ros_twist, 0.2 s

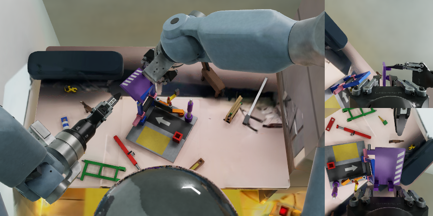R 570 -25 243, 28 23 -93, 66 66 36, 42. L 495 70 279, 75 -55 -37, 4 -52 85, 23. Camera 5 8 1215, 43 -5 -90, -11 -99 0

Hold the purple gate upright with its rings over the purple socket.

right_twist: {linear: {x: -0.003, y: 0.006, z: 0.000}, angular: {x: 0.00, y: 0.00, z: 0.00}}
right_gripper: {position: 0.000}
left_twist: {linear: {x: 0.000, y: 0.000, z: 0.000}, angular: {x: 0.00, y: 0.00, z: 0.00}}
left_gripper: {position: 0.022}
